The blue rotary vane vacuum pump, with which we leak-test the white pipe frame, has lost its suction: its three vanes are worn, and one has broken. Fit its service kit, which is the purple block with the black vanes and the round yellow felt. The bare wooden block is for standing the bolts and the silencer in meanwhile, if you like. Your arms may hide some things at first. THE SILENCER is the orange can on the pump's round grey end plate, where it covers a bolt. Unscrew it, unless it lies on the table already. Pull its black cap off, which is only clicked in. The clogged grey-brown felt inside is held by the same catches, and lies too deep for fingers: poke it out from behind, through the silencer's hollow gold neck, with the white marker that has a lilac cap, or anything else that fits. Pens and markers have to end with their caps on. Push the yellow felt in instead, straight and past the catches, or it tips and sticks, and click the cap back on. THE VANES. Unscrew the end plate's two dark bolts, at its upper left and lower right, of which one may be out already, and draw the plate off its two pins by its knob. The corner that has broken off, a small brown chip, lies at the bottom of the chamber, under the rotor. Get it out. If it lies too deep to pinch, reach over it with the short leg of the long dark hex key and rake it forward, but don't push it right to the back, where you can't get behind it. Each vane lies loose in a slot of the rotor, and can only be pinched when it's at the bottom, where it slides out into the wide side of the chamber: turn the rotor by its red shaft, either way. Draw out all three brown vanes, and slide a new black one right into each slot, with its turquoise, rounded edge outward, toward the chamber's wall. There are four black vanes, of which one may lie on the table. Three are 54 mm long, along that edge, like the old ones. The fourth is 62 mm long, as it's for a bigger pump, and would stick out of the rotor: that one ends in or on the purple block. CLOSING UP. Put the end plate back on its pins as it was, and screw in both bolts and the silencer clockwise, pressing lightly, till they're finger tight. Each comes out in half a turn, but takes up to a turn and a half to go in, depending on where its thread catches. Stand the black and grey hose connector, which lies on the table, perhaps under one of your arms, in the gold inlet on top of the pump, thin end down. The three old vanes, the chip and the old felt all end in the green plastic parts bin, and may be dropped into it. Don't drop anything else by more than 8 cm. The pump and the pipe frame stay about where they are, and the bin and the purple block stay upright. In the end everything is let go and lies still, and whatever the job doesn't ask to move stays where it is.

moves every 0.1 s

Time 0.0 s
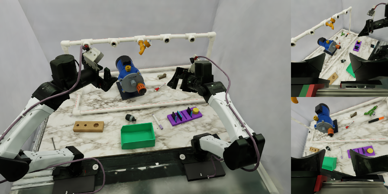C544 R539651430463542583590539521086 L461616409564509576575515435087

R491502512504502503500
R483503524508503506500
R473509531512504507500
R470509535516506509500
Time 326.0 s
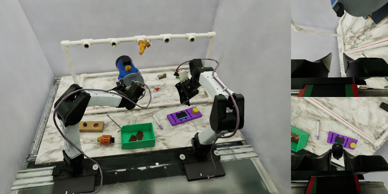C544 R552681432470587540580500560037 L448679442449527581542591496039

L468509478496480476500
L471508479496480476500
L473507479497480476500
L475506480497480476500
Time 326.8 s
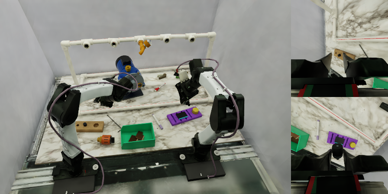C544 R552681432470587540580500561037 L433684432441557557575565514039

R473487495508502504490 L485502486498480478500
R472486495509503504490 L490500490498484483500
R469481497512507506490 L493499491499486485500
R470478501514510507490 L493499492499487486500
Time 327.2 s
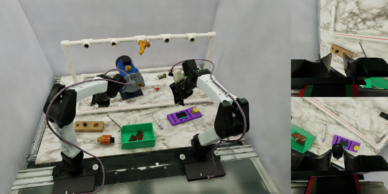C544 R544678430466583544578498563037 L429685429442566548581554524039

R465478502515512508490 L491498492499486486500
R473481504513510507490 L492496494499489489500
R474479508514513508490 L493497494499488489500
R473478512515514509490 L494497494499488488500
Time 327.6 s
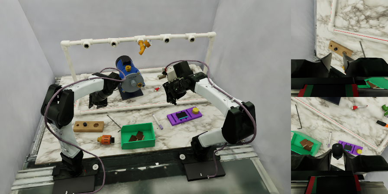C544 R533673428464576554580496560037 L427686427445573541583545532039

R468476512516515509490 L492497494499486487500
R463472513518514511490 L491496494500485486500
R465469517520517512490 L491496493500484485500
R468469520520518511490 L493496493500485486500
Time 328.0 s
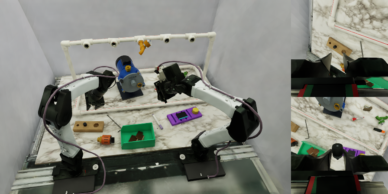C544 R519668428463564567584492554037 L424687424450580532583534544039

R468469523520518511490 L493497493499485486500
R467469527520519511490 L493498493498484485500
R471467527519518512490 L494498493498485486500
R469461530521518513490 L494497493499484486500
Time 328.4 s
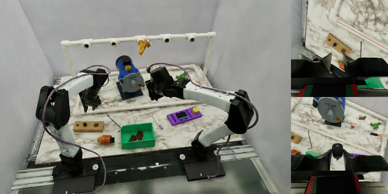C544 R509666432468554578589488544037 L421688422456587524579525556039

R468454532523519515490 L495496493499484485500
R470454531522518514490 L495496494499485486500
R471454532522518514490 L494497493499484486500
R473454534522518514490 L495498493498484486500
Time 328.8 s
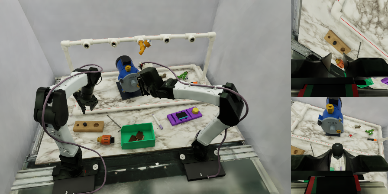C544 R498660439475539589594487533037 L418689421464592518572516567039

R476455533521517514490 L496497493498485487500
R476456534521516513490 L496498492498485486500
R477455536522516512490 L496498492497484486500
R479456534521515511490 L496498492498485487500
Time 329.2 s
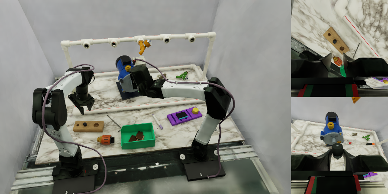C544 R491655447482525595597489521037 L416689420471595513564509576039

R480457536521516511490 L496499491497484487500
R482457536521516510490 L497500491497484486500
R484457535520515510490 L497500490496485487500
R486459537520515509490 L497501490495485486500
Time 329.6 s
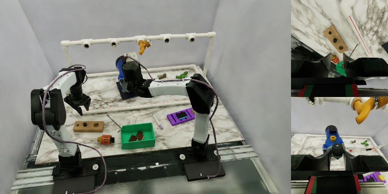C544 R481649458493506600599490508037 L414689419482598509551502586039

R489460538520515509490 L499501489495485486500
R490460539519515508490 L499502489495485486500
R495463543519515507490 L500508489495485487500
R499465542517514506490 L500514489494487487500
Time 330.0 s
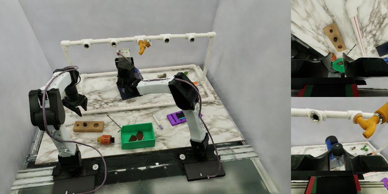C544 R475644468503492600600492496037 L412689418490599506540498591039

R501467538516513506490 L501517489494488488500
R503471532514511505490 L501515494496490490500
R504481521511508504490 L502517498498493493500
R506491513508506503490 L502518500498495495500
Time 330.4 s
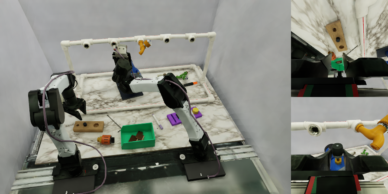C544 R472640479513480597599496486037 L412693415497600501531500595039

R507497509505504503490 L502519501498497496500
R507497508504504503490 L501517501498497497500
R506497508504503503490 L500516501498498497500
R506496508504503503490 L500516500498498497500
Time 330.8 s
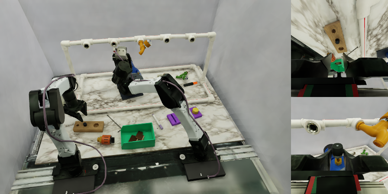C544 R473642480515477596599496484037 L412697415498600503530498595039

R506498508504503503490 L500516500497498497500
R505498508503502503490 L500517500497498497500
R505497508503502503490 L500515500497498497500
R505494507503502503490 L500513499497498497500
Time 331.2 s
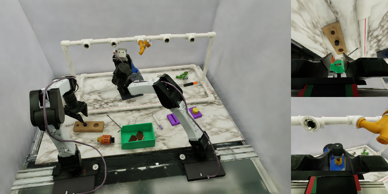C544 R473644481516476596598497483037 L412700416499600503530497595039

R505492506503502503490 L500510498496498497500
R505492505502502502490 L500508498496498497500
R505492505502501502490 L500508498496498497500
R505492505502501502490 L500508497496498497500
